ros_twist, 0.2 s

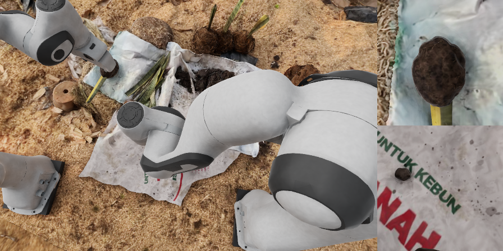R 182 -1 134, 0 -2 -100, 63 78 -2, 36. L 428 253 182, -1 0 -100, -34 -94 0, 78. Camera 40 -158 923, 26 4 -96, 15 -99 0

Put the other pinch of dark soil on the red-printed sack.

right_twist: {linear: {x: -0.030, y: 0.013, z: -0.006}, angular: {x: 0.02, y: 0.02, z: 0.04}}
right_gripper: {position: 0.034}
left_twist: {linear: {x: 0.000, y: 0.000, z: 0.000}, angular: {x: 0.00, y: 0.00, z: 0.00}}
left_gripper: {position: 0.078}
